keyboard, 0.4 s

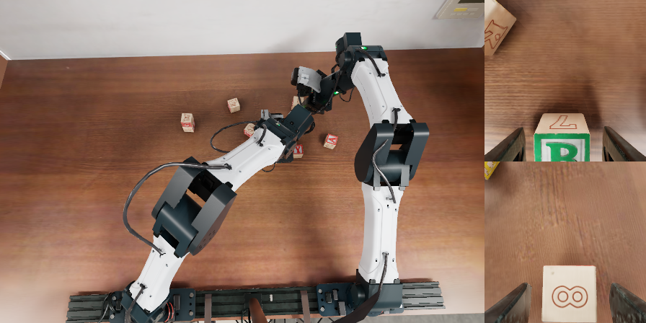R 168 733 466, -58 81 8, 16 1 99, 54. L 73 768 318, -2 95 31, 100 1 4, 54. Camera 789, -1 93 35, 100 1 0

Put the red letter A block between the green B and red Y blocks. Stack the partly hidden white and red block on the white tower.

R> d1 r36 w1 i3 e1 L> a4 r56 w19 i4 q2 l2
